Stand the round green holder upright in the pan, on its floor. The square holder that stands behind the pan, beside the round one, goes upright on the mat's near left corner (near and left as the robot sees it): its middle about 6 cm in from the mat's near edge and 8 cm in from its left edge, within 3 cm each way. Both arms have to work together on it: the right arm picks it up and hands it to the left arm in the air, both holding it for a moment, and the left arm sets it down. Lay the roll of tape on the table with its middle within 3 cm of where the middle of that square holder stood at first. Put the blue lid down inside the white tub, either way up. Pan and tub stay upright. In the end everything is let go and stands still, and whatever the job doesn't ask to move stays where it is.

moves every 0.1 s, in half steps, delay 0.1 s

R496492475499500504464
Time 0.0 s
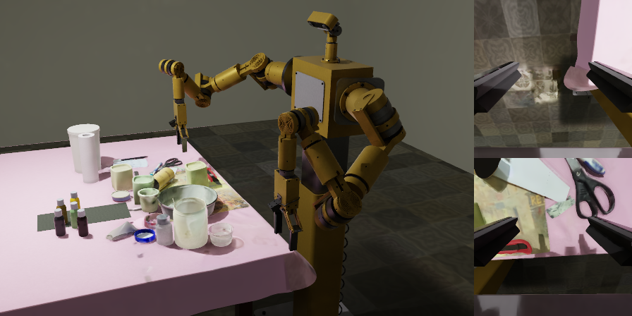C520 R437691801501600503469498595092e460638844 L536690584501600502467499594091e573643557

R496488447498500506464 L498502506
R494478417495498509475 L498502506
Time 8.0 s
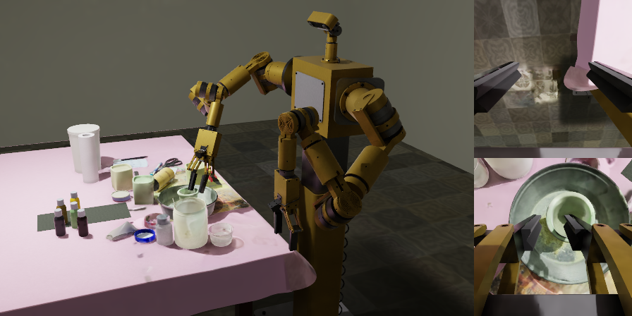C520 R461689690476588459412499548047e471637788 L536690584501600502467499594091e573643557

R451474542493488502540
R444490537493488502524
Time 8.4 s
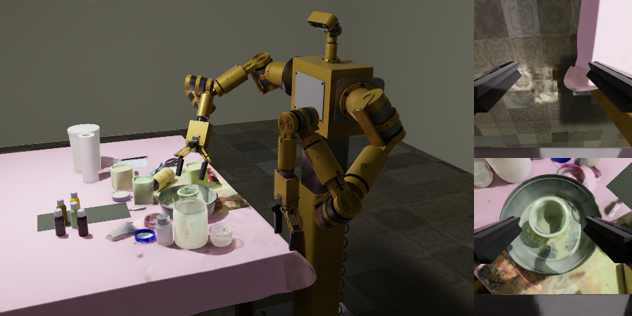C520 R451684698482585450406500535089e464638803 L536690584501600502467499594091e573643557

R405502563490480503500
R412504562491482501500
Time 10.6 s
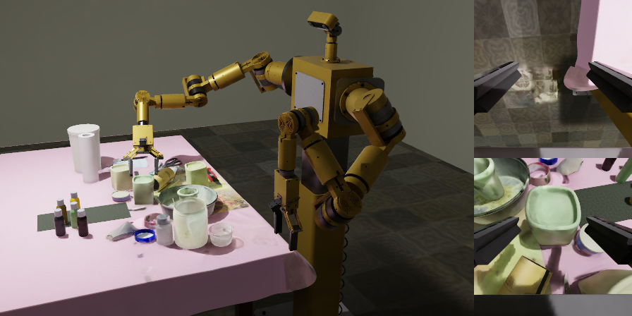C520 R406692721508570429401500488089e457632820 L536690584501600502467499594091e573643557

R504514482
R504514484
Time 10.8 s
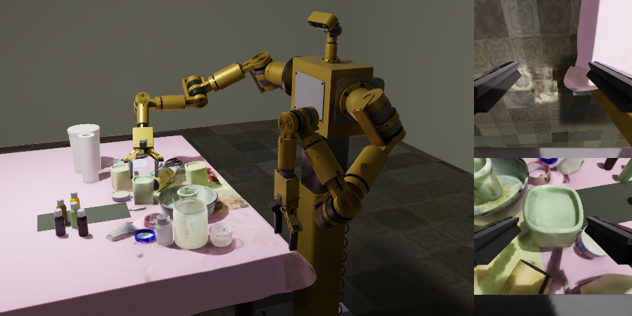C520 R407694718508570429401500488089e457632818 L536690584501600502467499594091e573643557

R503514486
R503512486
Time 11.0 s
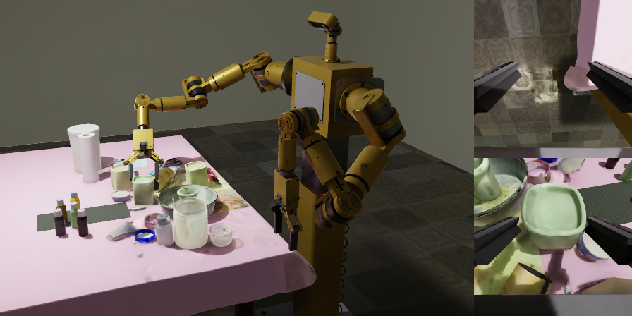C520 R407696717508570430401500488089e457633817 L536690584501600502467499594091e573643557

R502506490498500499460
R502502494498500499460
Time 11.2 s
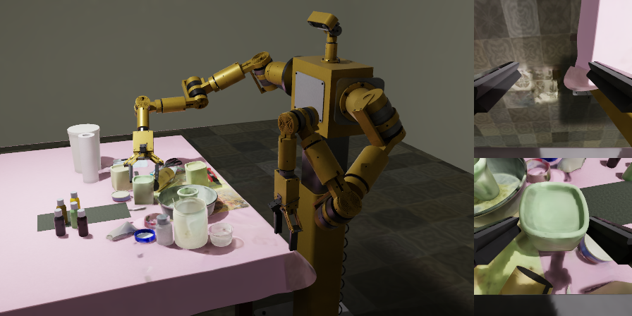C520 R407697716508570429401500488087e457633816 L536690584501600502467499594091e573643557

R501502498501500498460
R500500500500500500460
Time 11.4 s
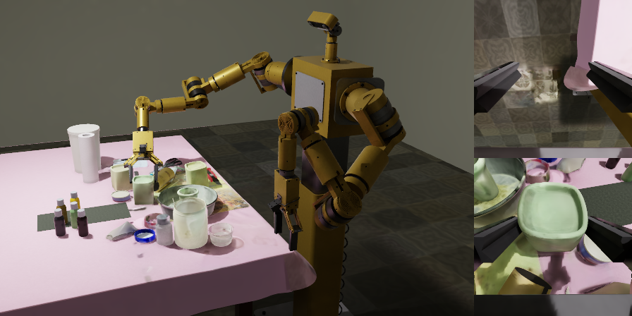C520 R407697716508570429401500488085e458633815 L536690584501600502467499594091e573643557

R501498498500500500460
hold
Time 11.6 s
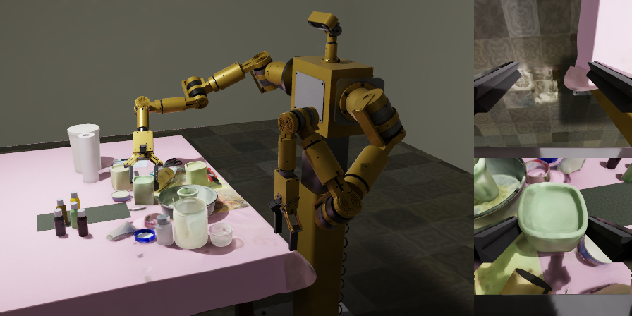C520 R407697715509570429401500488085e457632815 L536690584501600502467499594091e573643557

hold
hold
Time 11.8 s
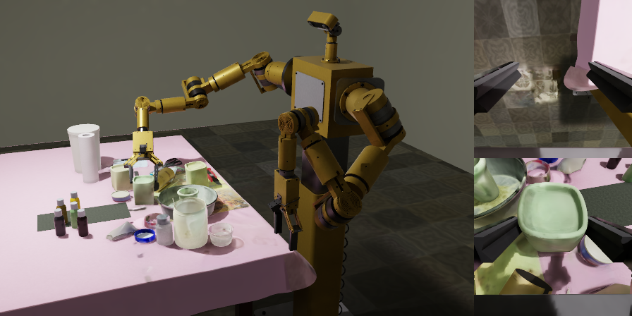C520 R407697716509570429401500488085e457632815 L536690584501600502467499594091e573643557

hold
R500474500 L488494521502510505500
R500446500 L476488544505520508500
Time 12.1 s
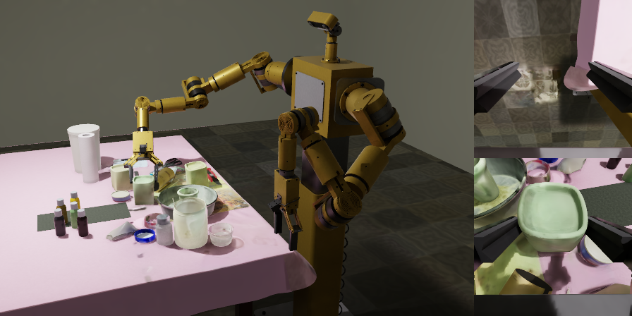C520 R407696716509570429401501488085e457632815 L536690585500600502468498595091e572643557

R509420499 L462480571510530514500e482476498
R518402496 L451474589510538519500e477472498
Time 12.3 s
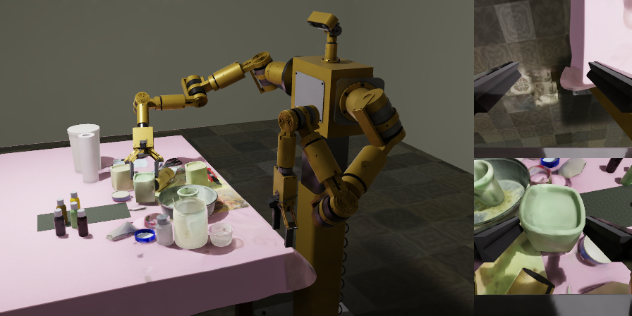C520 R408690715509570430401501488076e457630816 L533688592497600506477494597091e570643558

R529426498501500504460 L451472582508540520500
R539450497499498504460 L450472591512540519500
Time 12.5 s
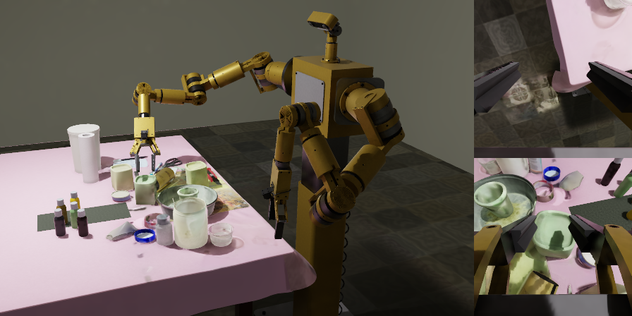C520 R411677714508570429401500489034e456629819 L526685603489599511497488599091e566640559

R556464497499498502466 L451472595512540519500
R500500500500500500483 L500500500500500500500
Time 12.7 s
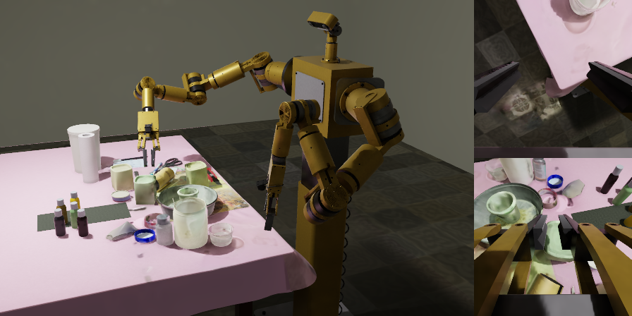C520 R417672713508569428401500489000e456630822 L521682613485597518513484598091e564640561

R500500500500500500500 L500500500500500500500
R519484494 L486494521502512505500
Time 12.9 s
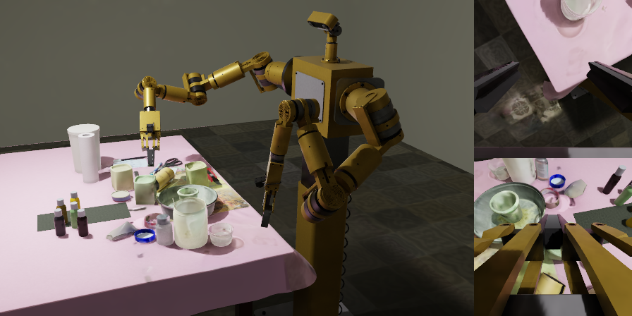C520 R416674714508570429401501490000e456631822 L522682611485597517511485598091e562640562

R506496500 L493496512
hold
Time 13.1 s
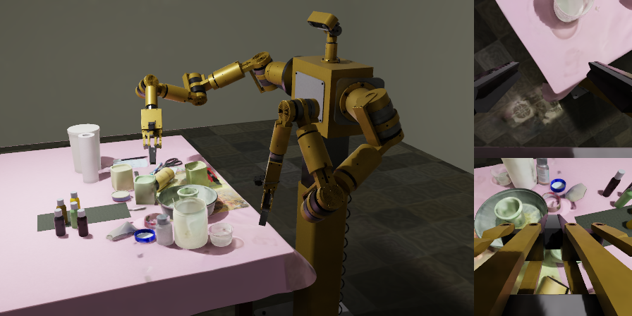C520 R418672713508569428401501489000e456631823 L521682613485597518514484598091e562640563

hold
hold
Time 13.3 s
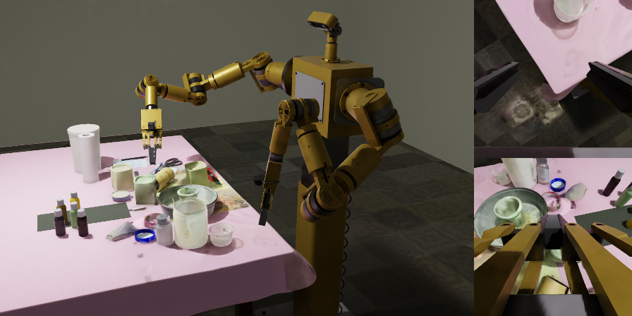C520 R417672713508569428401501489000e456631823 L521682613485597518514484598091e562640563

hold
R491512514500504500540
R484524526500508500540
R478534537502512501540
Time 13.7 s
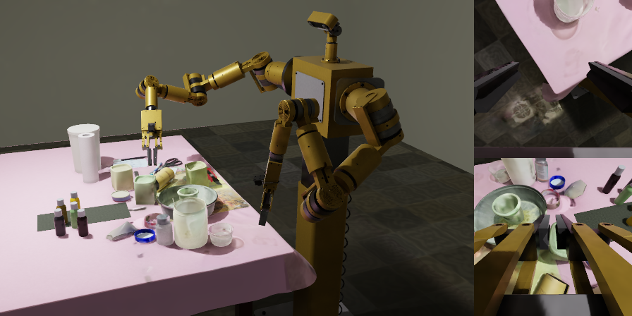C520 R417674715507570429400501491018e456632825 L521682613485597518514484598091e562640563

R474536542502514501540
R475538546502514501540
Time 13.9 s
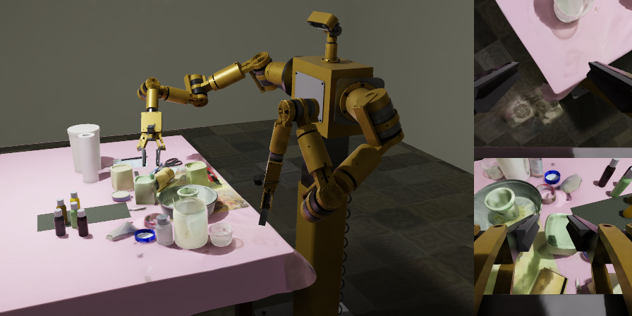C520 R413678720502570429400500497055e457635830 L521682613485597518514484598091e562640563

R476540544502512501535
R481532534502510501519
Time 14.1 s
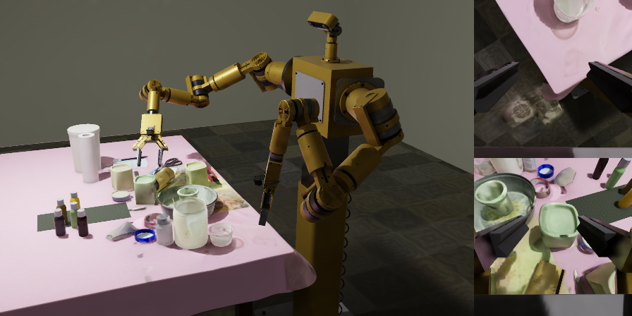C520 R411682724499570429400500502083e459637834 L521682613485597518514484598091e562640563

R487524525502508501507
R493512512
